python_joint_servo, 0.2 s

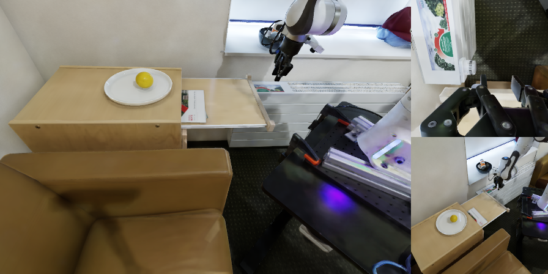R joints -28 25 6 -143 6 174 -78, 450 -178 233, 12 1 -99, -73 68 -8, 38. Camera 107 619 654, 47 -51 -72, -69 -72 6
arm.servo_j([-0.483, 0.445, 0.100, -2.497, 0.109, 3.043, -1.366])
arm.gripper.move(0.038)

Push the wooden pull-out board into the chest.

arm.servo_j([-0.574, 0.519, 0.229, -2.610, 0.126, 3.185, -1.410])
arm.gripper.move(0.037)
